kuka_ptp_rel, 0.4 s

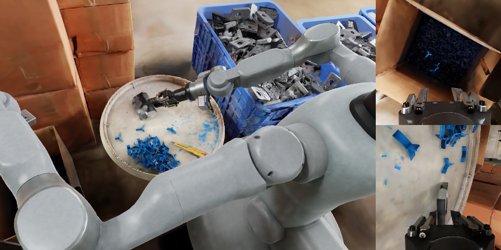R joints -160 -86 97 84 -20 -11 -10, 452 329 36, 26 81 -53, -8 57 82, 28. L joints 136 -8 -96 -71 8 17 75, 273 780 46, -2 24 -97, -78 -62 -14, 45. Camera -125 468 811, 48 -28 -83, -31 -94 14

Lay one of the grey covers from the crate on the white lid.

R: PTP_REL {A1 2.30, A2 0.70, A3 -1.33, A4 1.70, A5 0.93, A6 -0.48, A7 -2.14}
R: GRIP(28.5)
L: GRIP(45.1)
